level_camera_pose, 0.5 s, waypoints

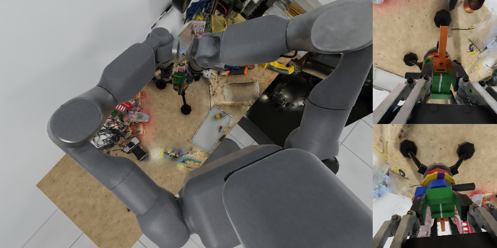R -6 872 322, -26 96 6, -14 3 -99, 46. L -74 875 331, 1 100 4, 14 -4 99, 26. Camera 1094, 0 99 12, 100 0 0
R499718331474596506486503401046 L482719333501600504514496599026

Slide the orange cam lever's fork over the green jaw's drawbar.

R499718331474596506486503401000 L483719333502600503514497599000
